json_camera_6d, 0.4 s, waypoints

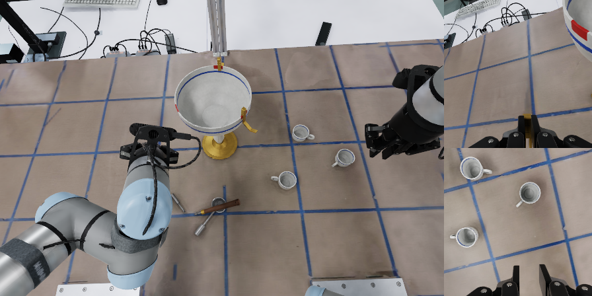R 353 10 549, 6 43 90, 97 18 -15, 24. L -183 -9 633, -23 -34 91, 95 12 29, 10. Camera 814, -5 -42 -91
{"right": {"position": [0.353, 0.010, 0.549], "rotation": [0.227, -0.886, 0.404, 0.972, 0.182, -0.146], "gripper": 0.024}, "left": {"position": [-0.183, -0.009, 0.633], "rotation": [0.207, -0.934, -0.291, 0.950, 0.120, 0.288], "gripper": 0.010}}

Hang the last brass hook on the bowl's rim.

{"right": {"position": [0.353, 0.010, 0.549], "rotation": [0.228, -0.886, 0.404, 0.972, 0.183, -0.146], "gripper": 0.024}, "left": {"position": [-0.133, -0.107, 0.574], "rotation": [-0.075, -0.614, -0.786, 0.940, -0.305, 0.149], "gripper": 0.000}}
